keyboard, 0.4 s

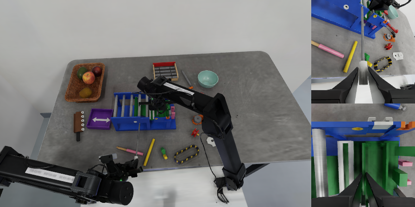R -2 770 498, 0 97 25, 100 -1 3, 5. L -93 712 212, 41 59 70, 83 -56 -2, 14. Camera 865, -1 82 57, 100 1 0

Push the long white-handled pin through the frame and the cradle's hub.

R> x5 L> a9 f35 w4 k1 q1 j7 x14
